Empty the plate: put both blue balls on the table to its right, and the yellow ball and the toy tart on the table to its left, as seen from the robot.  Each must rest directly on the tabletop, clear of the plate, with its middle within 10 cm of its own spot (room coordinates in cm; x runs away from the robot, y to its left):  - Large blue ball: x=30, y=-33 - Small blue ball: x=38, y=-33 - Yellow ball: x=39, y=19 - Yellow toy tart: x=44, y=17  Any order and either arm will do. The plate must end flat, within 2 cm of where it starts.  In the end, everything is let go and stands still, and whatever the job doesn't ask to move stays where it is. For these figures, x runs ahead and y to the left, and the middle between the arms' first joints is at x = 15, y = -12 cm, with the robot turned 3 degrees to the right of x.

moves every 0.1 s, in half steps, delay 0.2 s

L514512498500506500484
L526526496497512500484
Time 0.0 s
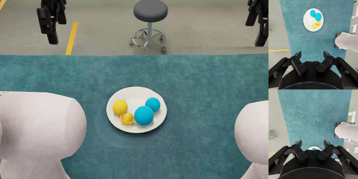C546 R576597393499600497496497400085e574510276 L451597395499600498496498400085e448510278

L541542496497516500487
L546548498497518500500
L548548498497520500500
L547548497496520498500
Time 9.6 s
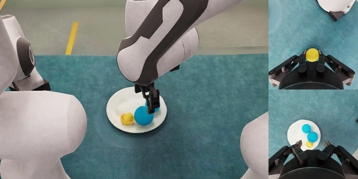C546 R508647379503600497539496408085e562504319 L426665373508597479426492433042e441505332

R501518502500494500500 L500502500500500500527
R501534502500490500500 L500500500500500500527
R501554502501488502500 L500500500500500500527
R503560503501488502500 L500500500500500500520
R503556500500494500500 L500496500500500500512
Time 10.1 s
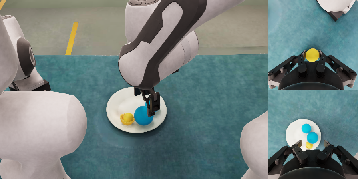C546 R508652379503600497543496410085e560505323 L425665373508597479426492433053e441505332

R503548503 L500494500
R501530504 L498488501
R500518503 L498484501
R499510498501500502460 L498480501
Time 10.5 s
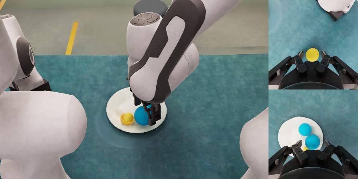C546 R508663379503600497547496412085e557508336 L425665373508597479426492433069e441505331

R498506501501500502460 L498480501
R500504500500500500460 L500480503
R503502500500500500460 L498478504
R500500500500500500460 L500476503
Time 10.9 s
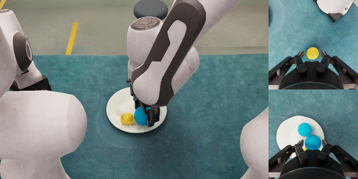C546 R508665379502600497547496412067e557509338 L425661374508597479426492433069e441504326

R500500500500500500460 L503474503
R500490500500500500460 L507476502
R500482500500500500460 L507478502
R509460495 L520468504
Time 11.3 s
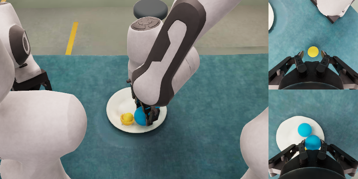C546 R508665379502600497547496412052e557509338 L426657375508597479426492433069e442503320

R518448490 L532458507
R538436480 L553446510
R550434473 L563444506
R546448474 L556454504
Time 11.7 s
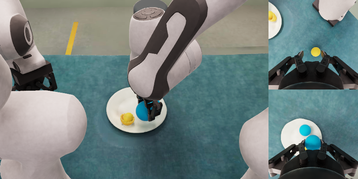C546 R510656379502600497547496412052e560506327 L431650377508597479426492433069e443503311

R533462480 L539466503
R512486490 L516486500
R506496498 L504496499
hold
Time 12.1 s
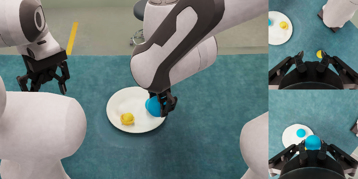C546 R518647374503600497547496412052e565503309 L441642378508597479426492433069e444504301

hold
R518502493494494500490 L517500501501498502500
R536502487490490501490 L535500504503498503500
R558502482486486502490 L558502506504500505500
R565500481483484501490 L565502505505500506500
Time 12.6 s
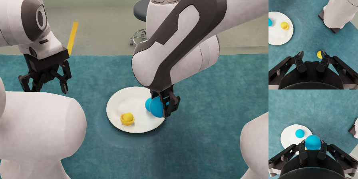C546 R521647373503600495549494413052e566503307 L443641378508598479426492433069e444504300

R567504477480484501490 L566504507505500506500
R565506481483484501490 L565504505504500505500
R565510481483482501490 L565504505504500505500
R566512478483482501490 L565506505504500505500
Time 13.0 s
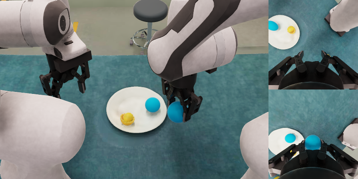C546 R534648369504598483559484421052e569503306 L456642380504598482426491433069e445504301

R564516479482484500490 L566506504505500506500
R563520481482484500490 L565508502504500505500
R561526479482482500490 L565508502505500506500
R558528479483482501490 L565510502504498505500
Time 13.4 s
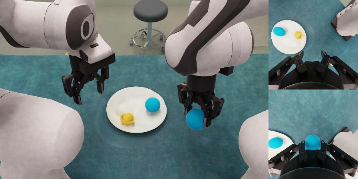C546 R547651364506595470568475432052e570503309 L470643380501599485426491433069e447503303

R553534479484484500490 L564510501504498505500
R541536481484486500490 L558510500504500505500
R523526490492490499490 L537506500
R513518497 L530506498
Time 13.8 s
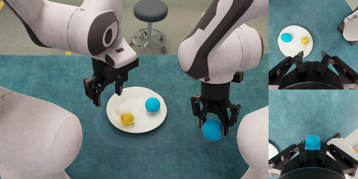C546 R558657359510591459576467444052e570503318 L483645380498599488427490433069e450503308

R507514496 L526508499503500503500
R509516492 L531508500
R509516495 L528506499
R506510498 L515502503
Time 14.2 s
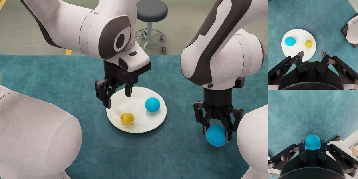C546 R561661358511590458578465447052e569504324 L488646380496599490427490433069e452502311

R503506497 L513504502503500503500
R503506497 L514504498
R503508497 L514506498
R503508497 L514504501
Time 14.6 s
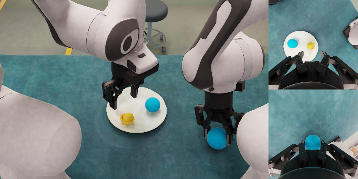C546 R562663357511590458578465447052e569504327 L493647380495599491427490433069e454503313

R503506497 L513504502
R503504500 L508502501
hold
hold
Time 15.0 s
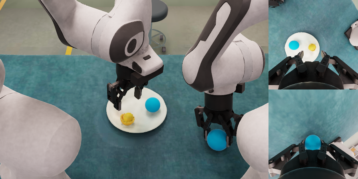C546 R562664357511590458578465447052e569505329 L496648380494599491427490433069e455503315

hold
hold
R500500500498500501529 L499516498
R500498500498500501529 L500532497
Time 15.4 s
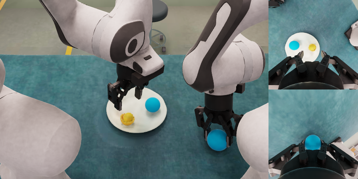C546 R562665357511590458578465447052e569505329 L496648380494599491427490433069e455503315

R500498500498500501529 L499554496
R499498498500500500521 L497562497
R499498498500500500511 L496558498
R498496501 L497548497
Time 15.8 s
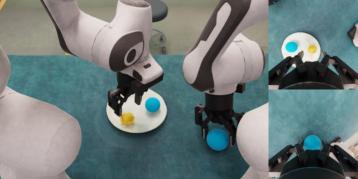C546 R562665357511590457578465448075e569505329 L496655379494599491427489433069e458504323

R498492501 L500530500
R497490503 L500520500
R498490504 L500510503501500502460
R498490504 L498508501501500502460
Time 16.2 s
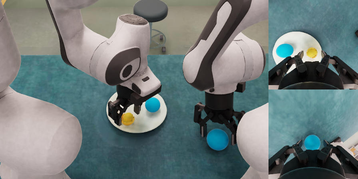C546 R562664357511590457578465447081e569504328 L495664378494599491427490433069e462506333

R498488504 L500502503500500500460
R497488505 L501500502500500500460
R498486507 L501500502500500500460
R498486507 L500500500500500500460
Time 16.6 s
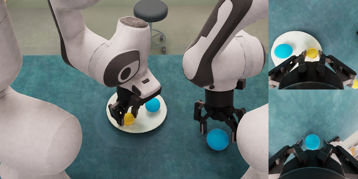C546 R562662358511590457578465447081e570504326 L495665378494599492427490433045e463506335

R497482508 L500492503500500500460
R497480508 L500482503500500500460
R492466518 L493460504
R488452523 L487444503
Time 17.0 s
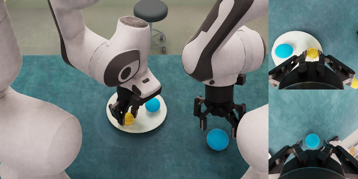C546 R562659360511590457578465447081e570503322 L495664378494599492427490433042e462506333

R477434535 L466432503
R473428539 L447430503
R475442535 L447446503
R482458526 L462462501
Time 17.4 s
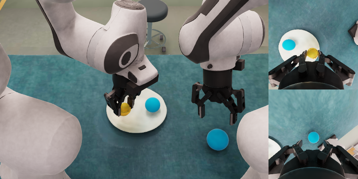C546 R558648366511590458578466447081e571503315 L491653380493599492427490433042e457503320

R492484509 L486486499
R498496501 L496496498
hold
hold
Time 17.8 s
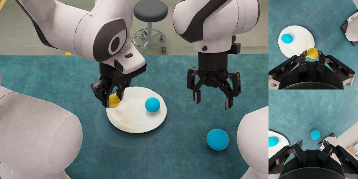C546 R555641370511590457578466448081e571502312 L485646380494599492427490432042e452503310

hold
hold
R485500507506500500488 L480500507502498499490
R470502515510500502488 L460500515
R453504522514500504491 L437502522503496497490
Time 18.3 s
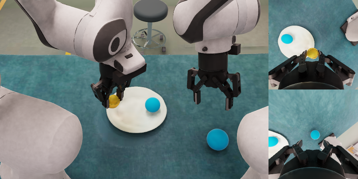C546 R555641370511590458578466447080e571502312 L484647380494599492427490432042e452503309

R447504524514500504500 L433504523
R445506528517500504500 L430506520503498497490
R444506527517500504500 L429508521503496497490
R447508527517500504500 L429512519
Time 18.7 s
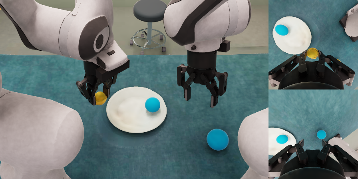C546 R546641375509594467579473444069e570502311 L473647384496600493429492430042e450502310

R446510526515500505500 L431516517502498499490
R445512528515500505500 L435522516503498497490
R444512527515502505500 L432524516503496497490
R447512527515502503500 L434530509
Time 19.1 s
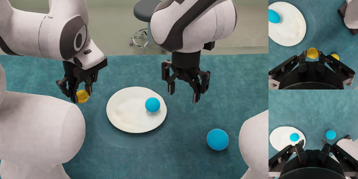C546 R535643381505598479580483442069e569503313 L458650388498600494430494428042e449502313

R448512526515500503500 L441532508502498499490
R467510517510498502500 L464522507
R478510514507500502500 L474524506503498500490
R479508515507500502500 L481524506
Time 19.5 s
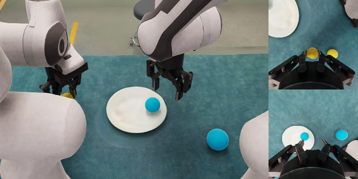C546 R525644386503599489580491440069e566503317 L447655389499600495432496427042e448503320

R473508515508500501500 L476530502502498499490
R478508511506500500500 L480524504
R487504509 L487512506
R491504508503500500500 L494512502
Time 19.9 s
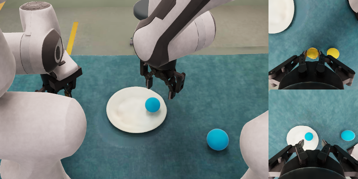C546 R519646389501600495580496440069e565504320 L442660390500600496433497426042e447504329

R490506506504500499500 L496514501
R488506505 L496518501
R490506503503500500500 L497516503
R491504508504500502500 L497514503
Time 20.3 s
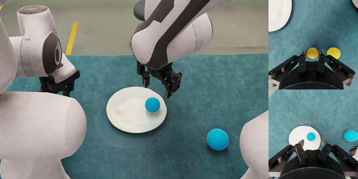C546 R517647390501600498580498440069e564504321 L440663390500600496433497426042e447505333

R492504506 L497512503
R496504501 L497508503
L500502503
hold
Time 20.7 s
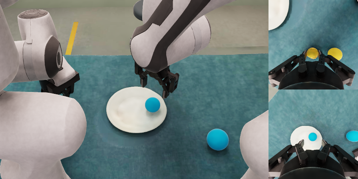C546 R515647391500600500580500440069e563504323 L440665390500600496433497426042e447506337

hold
hold
R498518501 L500500503500500500522
R500534503 L501498502500500500522
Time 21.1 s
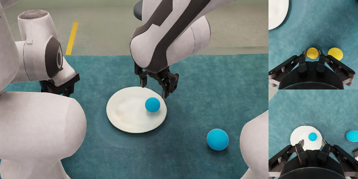C546 R515647391500600500580500440069e563504324 L440666390500600496433497426042e447506337

R500554503 L500500500500500500522
R502560506 L500500500500500500516
R501554504 L500498500500500500507
R501548504 L500496500
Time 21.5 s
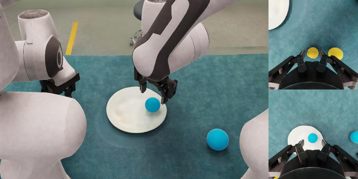C546 R515655391500600499580499440069e561506331 L440665390500600496433497426061e447506337

R500530503 L500490500
R500520503 L500488500
R500508503500500500460 L499486498
R501504502500500500460 L499488498
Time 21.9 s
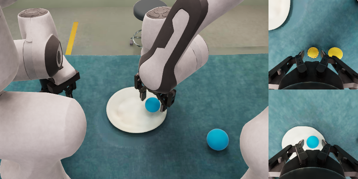C546 R515664391500600499580500440069e559510341 L440664390500600496433497426064e447506336

R500502500500500500460 L497486500
R500502500500500500460 L497484500
R500502500500500500460 L497482500
R501502502500500500460 L499482498
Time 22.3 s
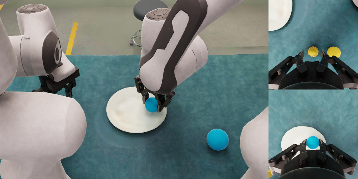C546 R515665391500600499580500440043e558510342 L440662390500600496433498426064e447504332

R501492502500500500460 L499480498
R501482502500500500460 L499480498
R507462496 L497464500
R515448490 L497450500
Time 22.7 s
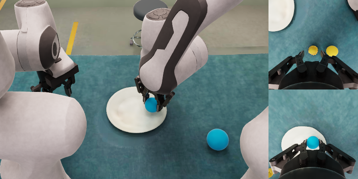C546 R515664392500600500580500440041e559510340 L440658391500600496433498426064e446503325

R533436483 L497428500
R546432477 L497418500
R543446479 L498432501
R530460482 L498450501
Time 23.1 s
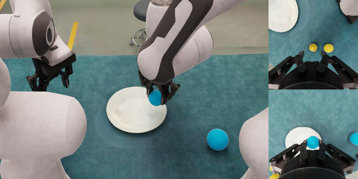C546 R519654390500600500580500440041e562506329 L440646391501600497433498426064e446503311

R512486490 L499482498
R505496496 L497496500
hold
hold
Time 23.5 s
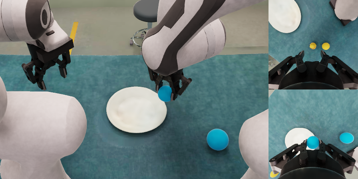C546 R524647388500600500580500440041e566503316 L440637391501600496433498426064e446504299

hold
hold
hold
hold
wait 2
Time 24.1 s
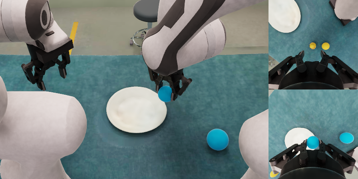C546 R524647387500600500580500440041e566503316 L440638391500600496433497426064e446504300

R520500496
R540502495497500500490
R563504491496500498490
R567504493496500498490
R567506490494500500490
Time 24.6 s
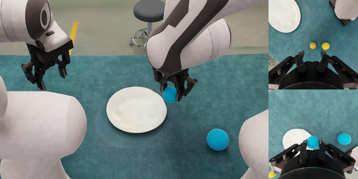C546 R530647387500600498580499440041e567503315 L440638391500600496433497426064e446504300

R567510490494500500490
R567514490494500500490
R566518491496500498490
R566526491496498498490
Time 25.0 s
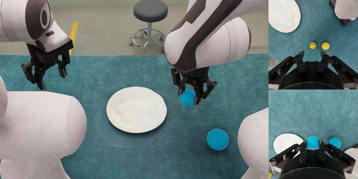C546 R543649385501600494580496440041e569503314 L440638391500600496433497426064e446504300

R562532492496498498490
R554540493496500498490
R547542494496500498490
R532542494
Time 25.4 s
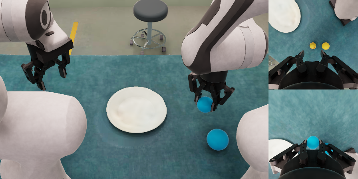C546 R556655383501599490580493440041e571503318 L440638391500600496433497426064e446504300

R520540496
R507528499
R504518499
R501508502499500498528
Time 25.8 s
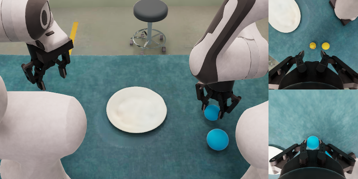C546 R562663382501599488580492440041e571504328 L440638391500600496433497426064e446504300

R501504502499500498528
R501502502500500500528
R502500499502500499520
R500490500502500499511
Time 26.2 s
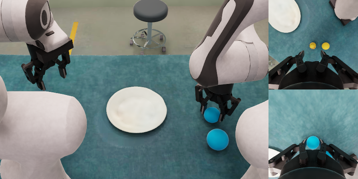C546 R562665382502599487580491440053e571505332 L440638391500600496433497426064e446504300

R500480500
R498454504
R498438504
R497412508
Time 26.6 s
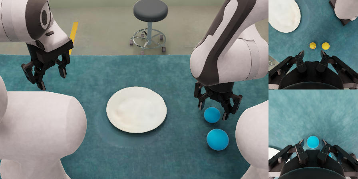C546 R562662382502599488580491440069e571504327 L440638391500600496433497426064e446504300

R498398510
R497408508
R497426505
R498470501
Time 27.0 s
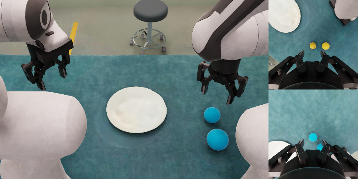C546 R562647384503599489580491440069e572502308 L440638391500600496433497426064e446504300

R500492500
R500504497
hold
hold
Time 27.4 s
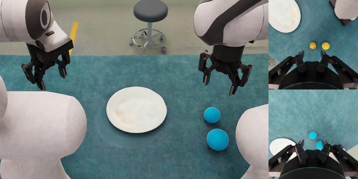C546 R562638385503599488580491440069e573503299 L440638391500600496433497426064e446504300

hold
hold
hold
hold
